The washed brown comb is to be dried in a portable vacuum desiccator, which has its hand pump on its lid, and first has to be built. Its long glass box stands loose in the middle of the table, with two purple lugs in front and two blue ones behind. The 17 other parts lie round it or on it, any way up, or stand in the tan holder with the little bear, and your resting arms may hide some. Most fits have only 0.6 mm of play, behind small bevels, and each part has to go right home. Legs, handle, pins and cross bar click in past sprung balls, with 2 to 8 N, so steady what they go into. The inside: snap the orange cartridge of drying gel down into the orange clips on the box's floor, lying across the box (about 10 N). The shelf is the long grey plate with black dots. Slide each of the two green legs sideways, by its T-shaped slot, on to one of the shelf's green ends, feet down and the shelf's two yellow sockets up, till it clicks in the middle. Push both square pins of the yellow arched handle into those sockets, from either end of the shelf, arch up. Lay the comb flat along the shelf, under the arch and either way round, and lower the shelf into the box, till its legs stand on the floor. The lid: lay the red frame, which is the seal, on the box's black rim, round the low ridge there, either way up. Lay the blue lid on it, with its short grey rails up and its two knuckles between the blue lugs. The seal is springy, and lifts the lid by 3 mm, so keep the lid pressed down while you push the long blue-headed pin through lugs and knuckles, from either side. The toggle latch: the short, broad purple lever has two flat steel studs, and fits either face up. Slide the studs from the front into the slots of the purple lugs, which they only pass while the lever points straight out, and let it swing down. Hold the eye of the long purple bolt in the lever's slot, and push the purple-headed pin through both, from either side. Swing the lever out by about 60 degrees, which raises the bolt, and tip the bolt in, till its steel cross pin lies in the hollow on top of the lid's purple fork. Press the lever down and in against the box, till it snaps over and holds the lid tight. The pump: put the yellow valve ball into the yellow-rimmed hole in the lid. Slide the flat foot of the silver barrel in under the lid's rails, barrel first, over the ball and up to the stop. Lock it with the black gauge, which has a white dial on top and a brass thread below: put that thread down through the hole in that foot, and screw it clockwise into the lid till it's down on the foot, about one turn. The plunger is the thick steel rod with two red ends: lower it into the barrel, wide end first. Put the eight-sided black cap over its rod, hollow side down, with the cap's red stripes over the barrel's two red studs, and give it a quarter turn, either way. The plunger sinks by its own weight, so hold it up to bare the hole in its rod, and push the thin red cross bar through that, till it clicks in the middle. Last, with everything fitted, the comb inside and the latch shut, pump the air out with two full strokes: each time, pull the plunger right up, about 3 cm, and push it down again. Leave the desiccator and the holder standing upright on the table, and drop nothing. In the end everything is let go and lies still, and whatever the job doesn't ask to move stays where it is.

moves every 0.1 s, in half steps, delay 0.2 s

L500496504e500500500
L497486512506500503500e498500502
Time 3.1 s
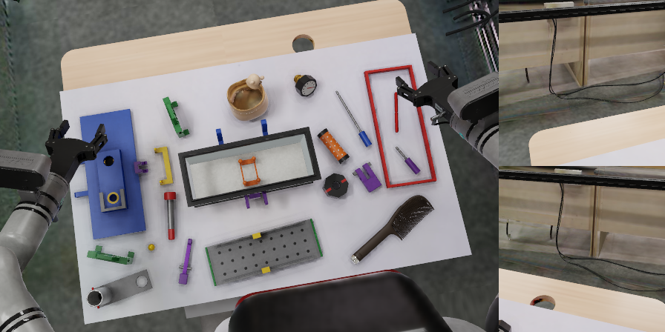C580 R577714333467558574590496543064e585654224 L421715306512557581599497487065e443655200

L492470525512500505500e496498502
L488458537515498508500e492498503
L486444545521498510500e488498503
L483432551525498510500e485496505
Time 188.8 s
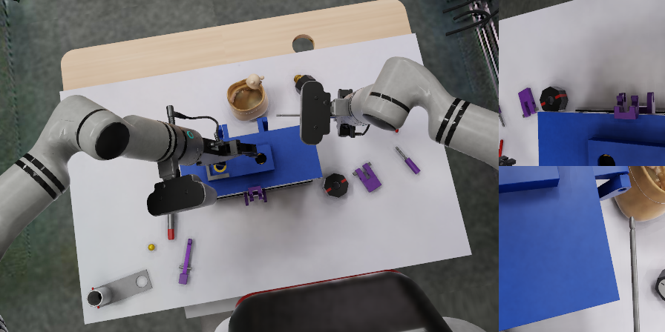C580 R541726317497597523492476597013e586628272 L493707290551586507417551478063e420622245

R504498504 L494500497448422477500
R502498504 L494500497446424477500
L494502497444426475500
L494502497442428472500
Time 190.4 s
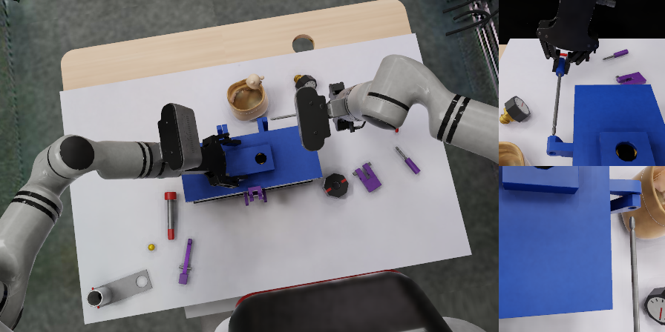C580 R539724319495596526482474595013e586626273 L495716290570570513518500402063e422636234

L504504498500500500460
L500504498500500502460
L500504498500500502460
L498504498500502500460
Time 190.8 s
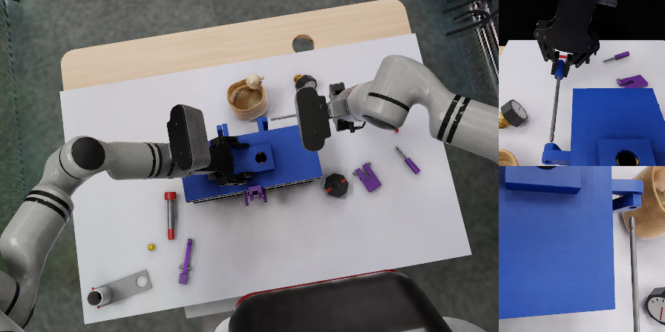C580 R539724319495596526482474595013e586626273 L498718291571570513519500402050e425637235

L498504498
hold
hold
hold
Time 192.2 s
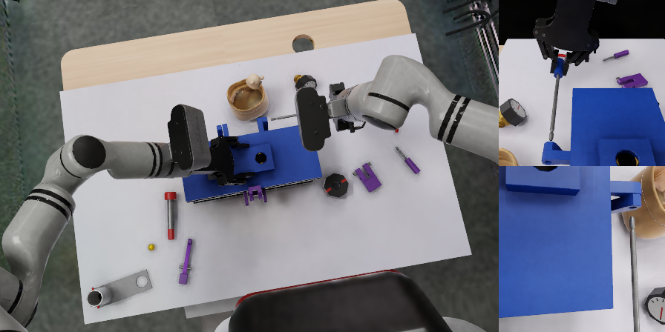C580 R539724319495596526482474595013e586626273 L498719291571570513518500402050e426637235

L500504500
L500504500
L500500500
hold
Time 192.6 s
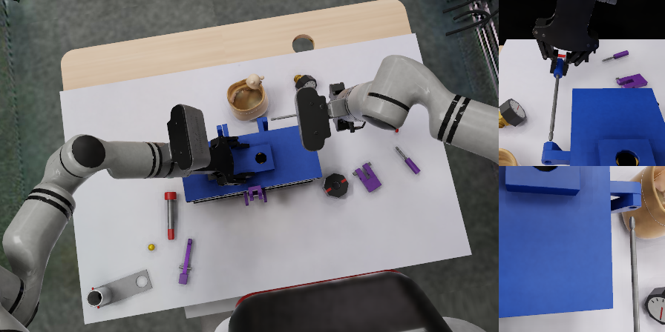C580 R539724319495596526482474595013e586626273 L498719291571569512518499402050e426637235

hold
hold
R496502500500500504490
R494502499497498508490
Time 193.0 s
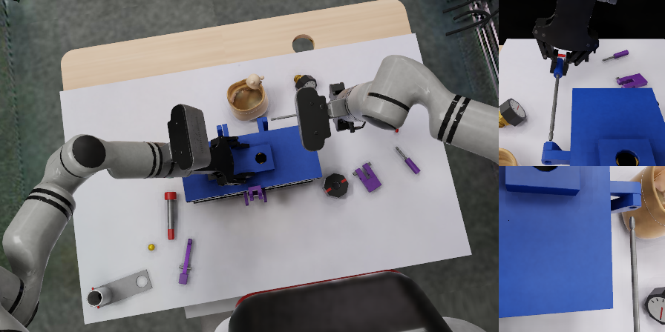C580 R539724319495596526482474595013e586626273 L498719291571569512518500402050e426637235

R492502499497498506490
R494500499
R490500497
R490500497
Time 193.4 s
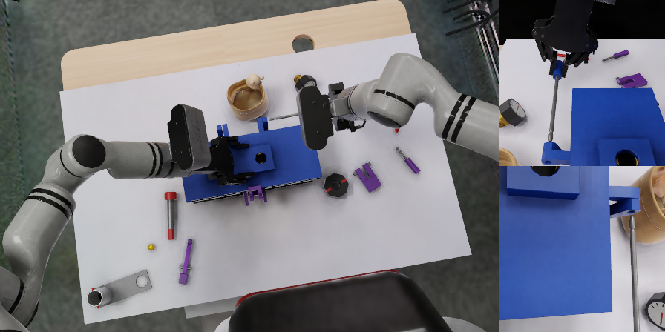C580 R538724319492596525482474595013e587627273 L498719291571569512518500402050e426637235

R488500499
R486500499
R488500499
R488500497
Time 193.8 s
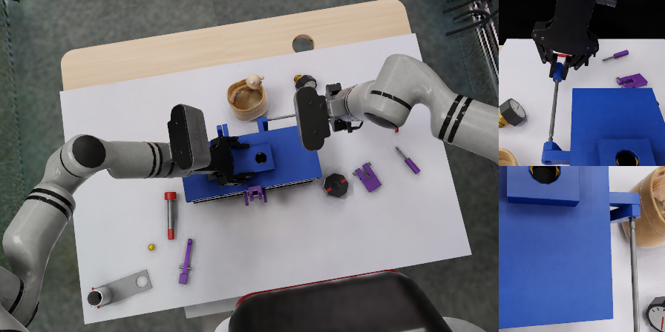C580 R536724318492596525482474595013e586627273 L498719291571569512518500402050e426637235

R488498497
R486498497
R486500497
R486500497
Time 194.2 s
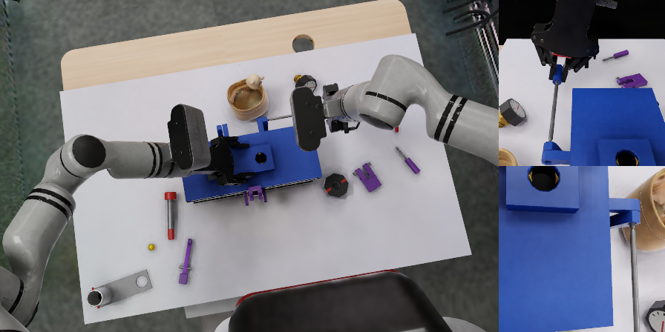C580 R535724318492596525482474595013e585627273 L498719291571569512518500402050e426637235

R484500496
R484500496
R482500496
R484500496
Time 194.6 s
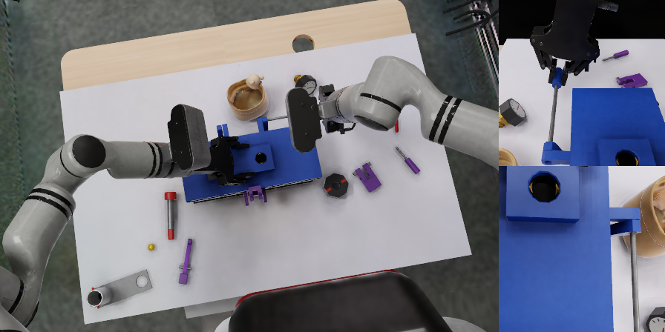C580 R533724318492596525482474595013e584627273 L498719291571569512518500402050e426637235

R482500496
R488500497
R488500497
R486500497
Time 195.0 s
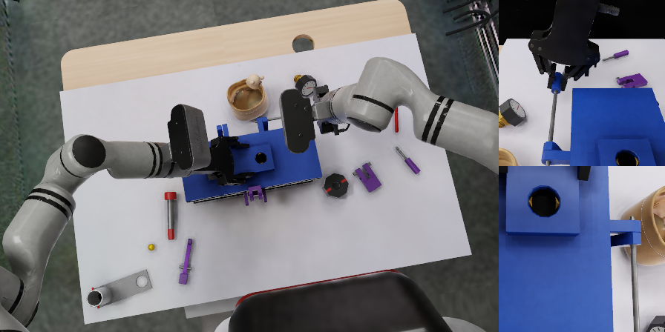C580 R531724317492596525482474595013e582628274 L498719291571569512518500402050e426637235

R484500496
R488500497
R488500497
R486500497
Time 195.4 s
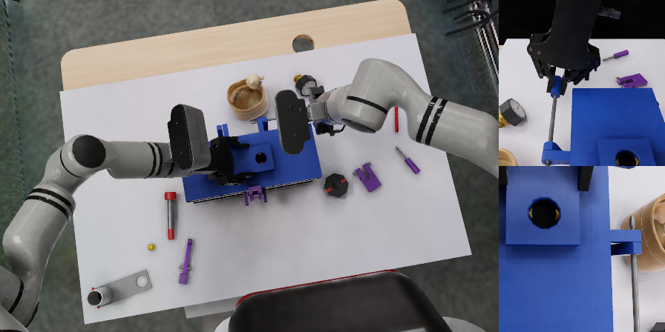C580 R529724317491596525482474595013e580628274 L498719291571569512518500402050e426637235

R484500496
R488500497
R488500497
R488500497
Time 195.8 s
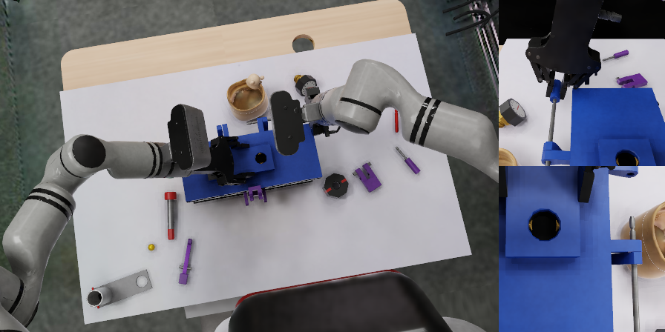C580 R527724317491596525482474595013e579628274 L498719291571569512518500402050e426637235

R484500496
R490500497
R488498497
R486500497
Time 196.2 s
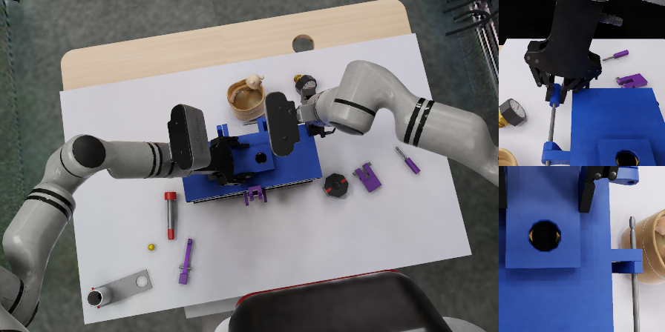C580 R525724316492596525482474595013e577628274 L498719291571569512518500402050e426637235

R484500496
R488500497
R488500497
R486500497
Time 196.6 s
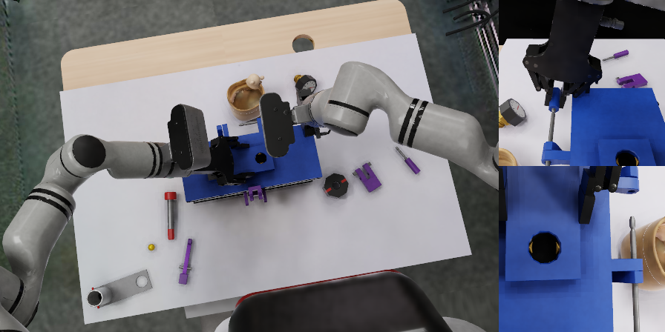C580 R523724316491596525482474595013e575628274 L498719291571569512518500402050e426637235

R484500496
R488498497
R488498497
R486500497
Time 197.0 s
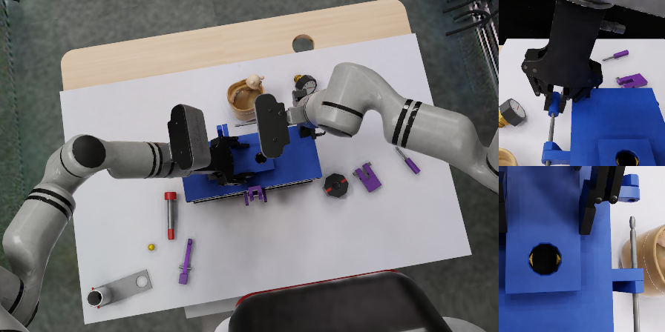C580 R521724315492596525482474595013e573628274 L498719291571569512518500402050e426637235

R484500496
R488500497
R488500497
R488500497
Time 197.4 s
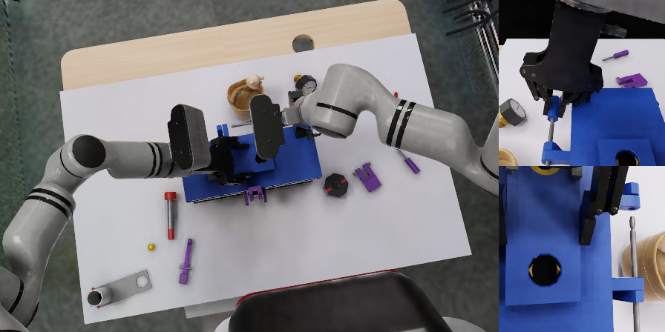C580 R519724315492596525482474595013e572628274 L498719291571569512518500402050e426637235

R488500497
R490500497
R486500497
R484500496
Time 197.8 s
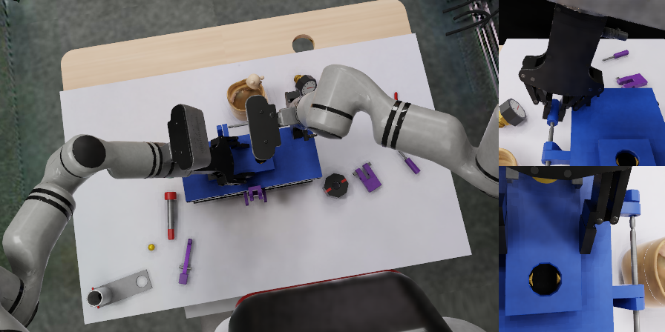C580 R518724315492596525482474595013e571629274 L498719291571569512518500402050e426637235

R500500500
R500500500500500500490
hold
hold
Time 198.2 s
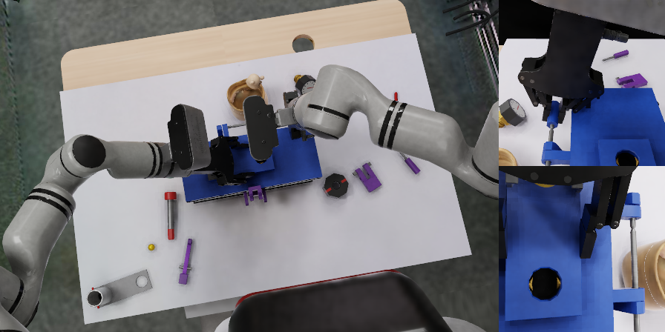C580 R517724315492597525482474595013e570629274 L498719291571569512518500402050e426637235

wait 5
R500498500
R498498500
R496498500
R490500497
R486500497
R486498497
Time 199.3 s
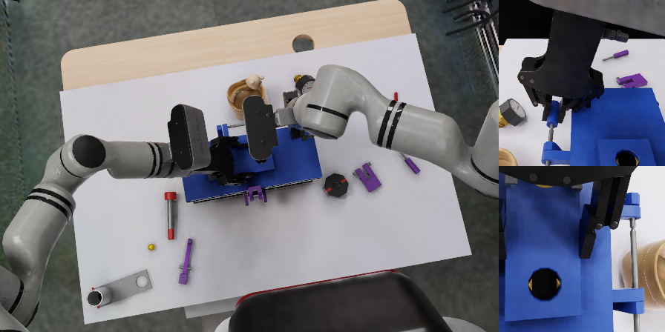C580 R517724315493597525482474595013e569628274 L498719291571570512518500402050e426637235

R500500500500500500490
hold
hold
hold
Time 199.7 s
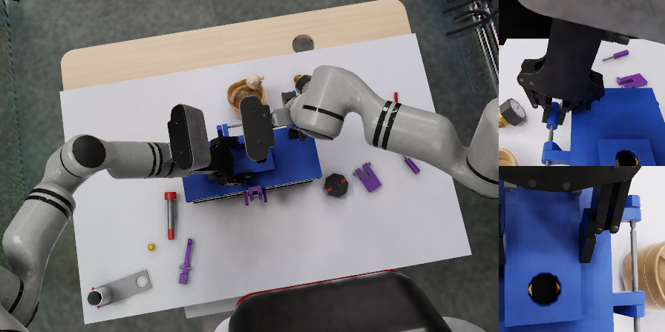C580 R516724315493597525482474595013e568628274 L498719291571570512518500402050e426637235

hold
R496498500
R494498497
R490498497
R486498497
R486498497
R488500497
R486500497
R486498497
